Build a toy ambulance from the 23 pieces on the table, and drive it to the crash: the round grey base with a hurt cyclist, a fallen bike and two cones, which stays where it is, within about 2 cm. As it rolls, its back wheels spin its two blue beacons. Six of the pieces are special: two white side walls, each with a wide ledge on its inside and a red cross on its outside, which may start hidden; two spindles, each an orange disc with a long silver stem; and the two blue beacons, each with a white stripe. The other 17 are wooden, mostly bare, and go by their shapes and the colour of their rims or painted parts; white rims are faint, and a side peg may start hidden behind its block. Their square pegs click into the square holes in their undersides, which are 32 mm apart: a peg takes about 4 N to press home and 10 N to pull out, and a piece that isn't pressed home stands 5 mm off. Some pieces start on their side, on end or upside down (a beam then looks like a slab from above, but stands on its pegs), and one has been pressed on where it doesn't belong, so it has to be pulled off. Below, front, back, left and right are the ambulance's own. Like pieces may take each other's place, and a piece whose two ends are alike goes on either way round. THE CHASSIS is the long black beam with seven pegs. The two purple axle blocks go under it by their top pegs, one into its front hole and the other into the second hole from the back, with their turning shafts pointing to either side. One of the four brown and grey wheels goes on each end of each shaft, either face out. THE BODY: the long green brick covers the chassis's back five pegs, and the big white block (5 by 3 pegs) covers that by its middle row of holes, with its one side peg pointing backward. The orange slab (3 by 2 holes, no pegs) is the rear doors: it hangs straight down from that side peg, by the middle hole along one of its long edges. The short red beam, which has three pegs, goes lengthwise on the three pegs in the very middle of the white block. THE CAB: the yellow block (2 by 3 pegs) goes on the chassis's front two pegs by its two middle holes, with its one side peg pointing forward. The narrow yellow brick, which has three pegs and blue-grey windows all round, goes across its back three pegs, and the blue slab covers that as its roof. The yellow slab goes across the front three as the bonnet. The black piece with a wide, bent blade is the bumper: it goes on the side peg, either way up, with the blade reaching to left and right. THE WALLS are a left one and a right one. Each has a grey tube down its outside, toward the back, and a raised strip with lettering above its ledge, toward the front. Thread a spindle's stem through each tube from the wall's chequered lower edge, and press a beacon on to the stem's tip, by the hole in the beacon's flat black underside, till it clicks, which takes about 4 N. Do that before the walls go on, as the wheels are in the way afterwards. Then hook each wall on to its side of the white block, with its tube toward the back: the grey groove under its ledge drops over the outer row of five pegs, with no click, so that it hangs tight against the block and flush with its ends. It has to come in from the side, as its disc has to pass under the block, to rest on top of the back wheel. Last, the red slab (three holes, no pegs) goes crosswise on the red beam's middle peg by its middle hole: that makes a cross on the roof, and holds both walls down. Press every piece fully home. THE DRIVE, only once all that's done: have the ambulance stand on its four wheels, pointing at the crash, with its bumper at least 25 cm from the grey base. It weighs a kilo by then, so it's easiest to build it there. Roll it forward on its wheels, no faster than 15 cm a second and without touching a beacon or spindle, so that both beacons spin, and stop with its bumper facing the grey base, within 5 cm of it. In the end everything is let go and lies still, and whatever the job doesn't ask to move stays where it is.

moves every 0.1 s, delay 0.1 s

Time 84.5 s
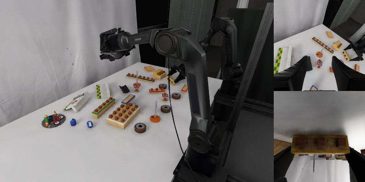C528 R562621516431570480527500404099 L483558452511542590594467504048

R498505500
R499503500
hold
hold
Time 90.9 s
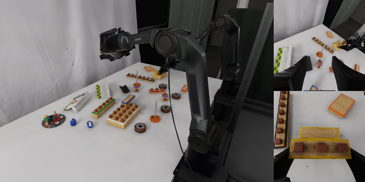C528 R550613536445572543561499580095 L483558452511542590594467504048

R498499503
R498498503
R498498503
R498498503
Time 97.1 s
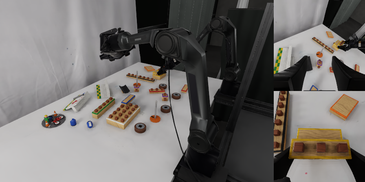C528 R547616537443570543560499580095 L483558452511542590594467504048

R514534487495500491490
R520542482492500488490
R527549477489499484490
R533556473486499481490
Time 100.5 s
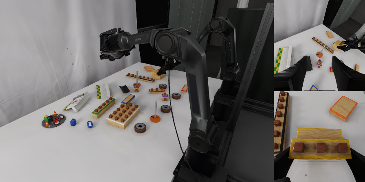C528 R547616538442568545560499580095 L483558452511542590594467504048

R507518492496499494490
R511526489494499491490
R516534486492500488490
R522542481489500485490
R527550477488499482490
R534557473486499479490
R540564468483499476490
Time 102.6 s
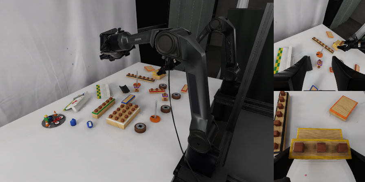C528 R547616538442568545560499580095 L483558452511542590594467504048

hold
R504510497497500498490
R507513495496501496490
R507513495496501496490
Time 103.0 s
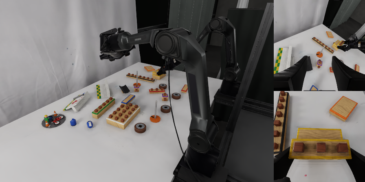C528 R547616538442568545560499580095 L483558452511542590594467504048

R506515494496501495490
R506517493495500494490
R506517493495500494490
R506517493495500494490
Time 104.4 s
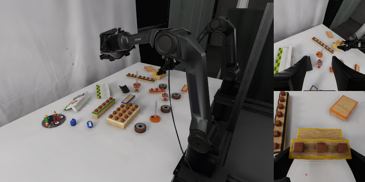C528 R547616537443570543560500580095 L483558452511542590594467504048

R542556468484500477490
R540554469485500478490
R546561465483500475490
R546560465484500475490
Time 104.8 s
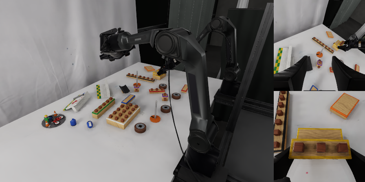C528 R547616537443570542560501580095 L483558452511542590594467504048

R545559466484500475490
R545559466485500475490
R545558467485500475490
R544558467486500475490
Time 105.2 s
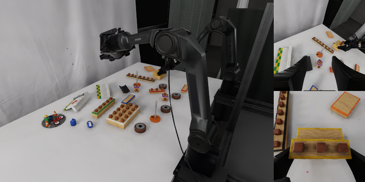C528 R548617537443571541560502580095 L483558452511542590594467504048

R544558467486500475490
R544558467486500475490
R544558467486500475490
R544558467486500475490
R544558467486500475490
R544558467486500475490
R544558467486500475490
R544558467486500475490
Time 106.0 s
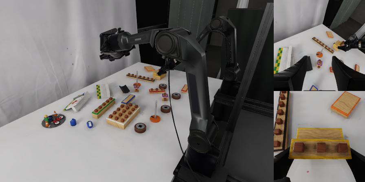C528 R548617537443571541560502580095 L483558452511542590594467504048

R500500500500500500490
hold
R503506497
R506511494497500496490
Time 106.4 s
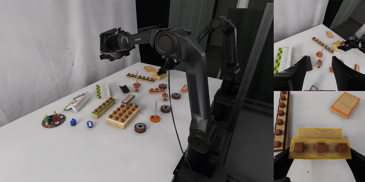C528 R548616537442571541560502580095 L483558452511542590594467504048

R508513492498499494490
R510515491498499492490
R511517489499498489490
R512517489498499490490
R512517490497500491490
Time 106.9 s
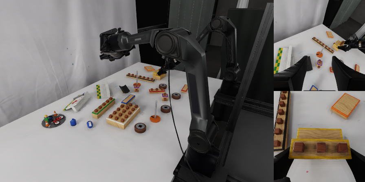C528 R548616537443571543559499580095 L483558452511542590594467504048

R511516490496500492490
R511516490496499492490
R511516490496499492490
R511516490496499492490
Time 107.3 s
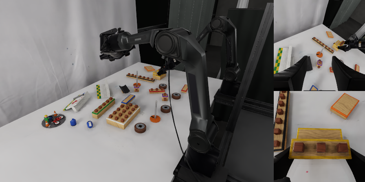C528 R548616537444571543560499580095 L483558452511542590594467504048

R510516490496499493490
R510515491496499494490
R509514493497500494490
R508513494497500495490
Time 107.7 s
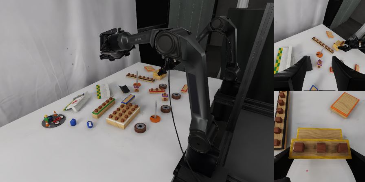C528 R548616536444571543559498580095 L483558452511542590594467504048

R508513494497499495490
R508513493497500495490
R507513493497499495490
R507513494497499495490
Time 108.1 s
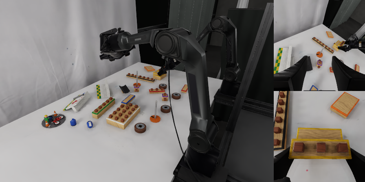C528 R548616536445572543560498580095 L483558452511542590594467504048

R507512494497500495490
R507513493497499495490
R508513493497499495490
R508514494497500495490
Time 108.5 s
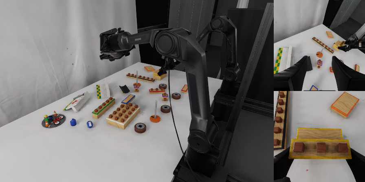C528 R548616536445572543560498580095 L483558452511542590594467504048

R507513494497499495490
R507513494497499495490
R512521489494500493490
R518530484492500490490
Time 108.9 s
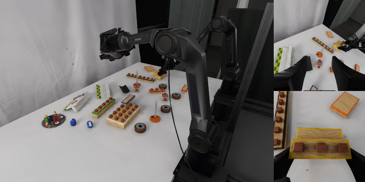C528 R548616536445572543560498580095 L483558452511542590594467504048

R524537481491500487490
R529544478489500484490
R535551473487500481490
R541558469485500478490
R541556469485500479490
R539554470486500480490
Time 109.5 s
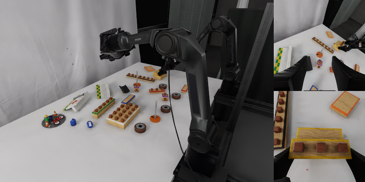C528 R548616536445572542560498580095 L483558452511542590594467504048

R546559466484501477490
R546558466484501477490
R545557467484501477490
R544556468485501478490
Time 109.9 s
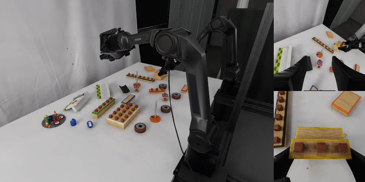C528 R549618535446574541560499580095 L483558452511542590594467504048

R542553469486500479490
R542553469486500479490
R542554470486500479490
R542553470486500479490
R542553469486500479490
R542553470486500479490
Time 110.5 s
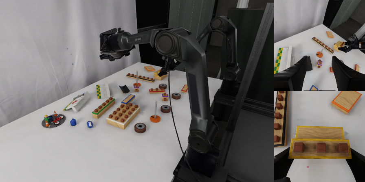C528 R549618535446574541560499580095 L483558452511542590594467504048

R542554470486500479490
R542554470486500479490
R542553470486500479490
R542553470486500479490
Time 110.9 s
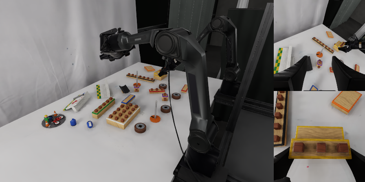C528 R549618535446574541559499580095 L483558452511542590594467504048

R500500500500500500490
hold
R504509497498500497490
R505510496498500497490
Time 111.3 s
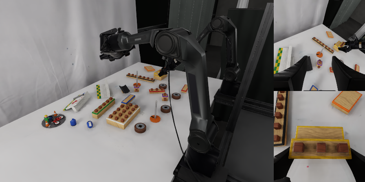C528 R549618535446574540559499581095 L483558452511542590594467504048

R506511495498500497490
R504511497498500497490
R502510499499500498490
R502510498
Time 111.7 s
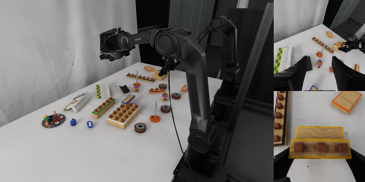C528 R549618535446574541559499580095 L483558452511542590594467504048

R503510497
R502510497
R502510497
R502510497
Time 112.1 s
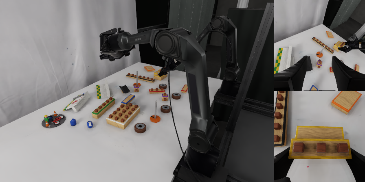C528 R549618535446574541560499580095 L483558452511542590594467504048

R502510497
R502510497
R502510497
R502510497499499497514
R502510497499499497506
R503510497499499497505
R498501501
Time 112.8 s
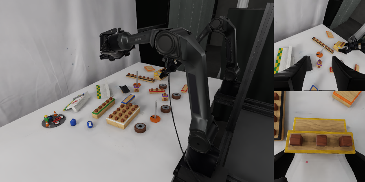C528 R554624532453580537559498581099 L483558452511542590594467504048

R490488506503500506500
R489487507503500506500
R495475503503502505500
R502464500503503503500
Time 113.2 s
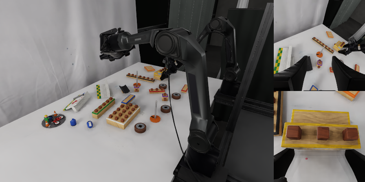C528 R553623533451578538559498580099 L483558452511542590594467504048

R504451494501501502500
R505447489499499500500
R490458486495495498500
R473470486491491498500
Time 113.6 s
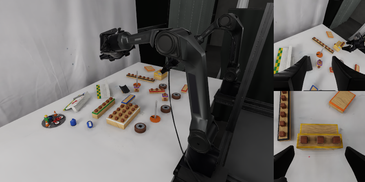C528 R553609532450577540560498580099 L483558452511542590594467504048

R462479485489490498500
R473488489492492498500
R474497488492493493460
R469501486491493490460
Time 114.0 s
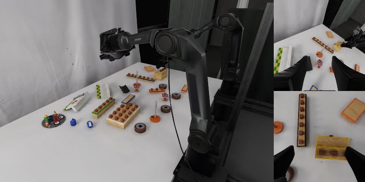C528 R542601528448581527552505585086 L483558452511542590594467504048

R470502488491495489464
R470506486491495485483
R470511486491496481494
R475519487493498478500
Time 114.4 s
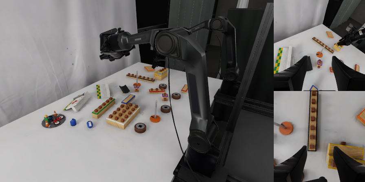C528 R531602524456588517548507588050 L483558452511542590594467504048

R483523488495500478500
R493520492497502482500
R499518497498502489500
R501515500499502494500
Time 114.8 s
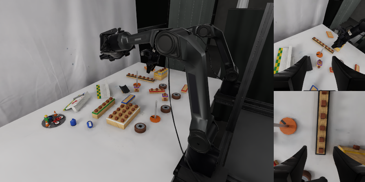C528 R524610519476597510547502588050 L483558452511542590594467504048

R501514502500502496500
R501512502501501497500
R500509503
R499508503
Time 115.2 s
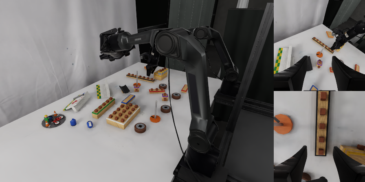C528 R525614520479597510548501588050 L483558452511542590594467504048

R499508502
R499509502
R500508501501501499500
R502507501
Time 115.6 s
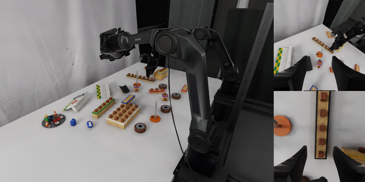C528 R524616520479597511548501588050 L483558452511542590594467504048

R503505501
R503504501
R503503501
R503503501
R502503500
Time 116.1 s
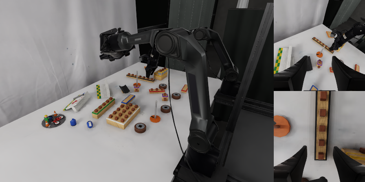C528 R524617520479597511549500587050 L483558452511542590594467504048

R501502500
hold
hold
hold
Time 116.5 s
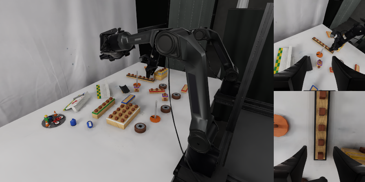C528 R525618520480597511549500587050 L483558452511542590594467504048

R500509501
R500517502
R499521502499500499500
R499519502
R499514502
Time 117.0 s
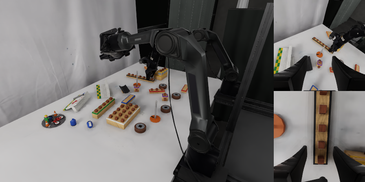C528 R525624520482598511549500587050 L483558452511542590594467504048

R498507502
R498505502
R499506501
R499508501
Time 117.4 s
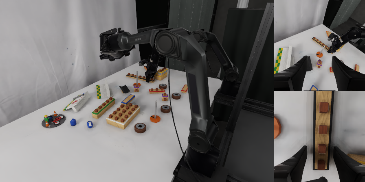C528 R524626520481598511549500587050 L483558452511542590594467504048

R499509501
R499509501
R500507501
R501507501
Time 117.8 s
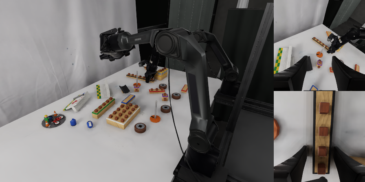C528 R523627521480597511549500587050 L483558452511542590594467504048

R502507500
R502507500
R502507500
R502506500
R502506500
R502506500
R502506500
R502506500
R502506500
R502506500
R502506500
R504500497
R507493495498500498500
R507485496
R506477496
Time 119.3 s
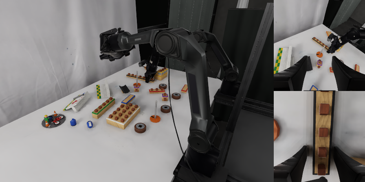C528 R524627521480597511549500587050 L483558452511542590594467504048

R504468498500500499500
R500460501
R496465503502501504500
R496474502501500503500
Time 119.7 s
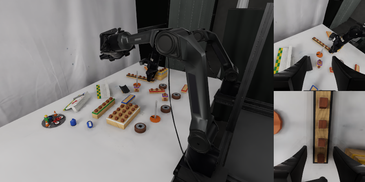C528 R526621520483598510549500587050 L483558452511542590594467504048

R497482502
R498485501
R498486502
R497486502
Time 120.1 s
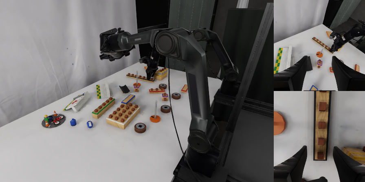C528 R526620520483598510549500587050 L483558452511542590594467504048

R497488502
R498491501
R500496501
hold
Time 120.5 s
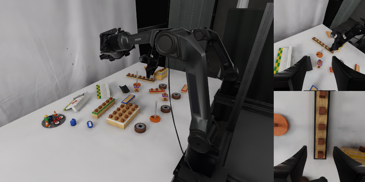C528 R525617520481598511549500587050 L483558452511542590594467504048

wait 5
R501494498
R503487496499500499500
R502492497
R499499499500500500500
